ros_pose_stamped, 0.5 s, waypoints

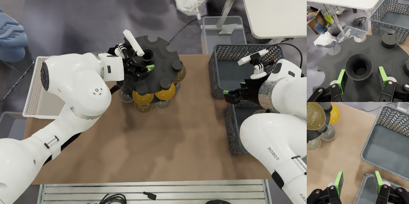R 547 -292 229, 44 19 -88, 41 -91 1, 64. L 660 19 248, 46 -68 -57, -83 -55 -2, 64. Camera 292 -5 862, 32 0 -95, -1 -100 0
right_pose: {position: {x: 0.5472, y: -0.2923, z: 0.2288}, orientation: {x: -0.948, y: -0.202, z: -0.240, w: 0.048}}
right_gripper: {position: 0.0644}
left_pose: {position: {x: 0.6602, y: 0.0186, z: 0.2479}, orientation: {x: 0.778, y: -0.424, z: 0.412, w: 0.211}}
left_gripper: {position: 0.0637}

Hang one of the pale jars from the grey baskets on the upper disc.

right_pose: {position: {x: 0.5004, y: -0.3846, z: 0.2004}, orientation: {x: -0.967, y: -0.072, z: -0.243, w: 0.017}}
right_gripper: {position: 0.0642}
left_pose: {position: {x: 0.6570, y: 0.0168, z: 0.2471}, orientation: {x: 0.829, y: -0.307, z: 0.441, w: 0.154}}
left_gripper: {position: 0.0642}
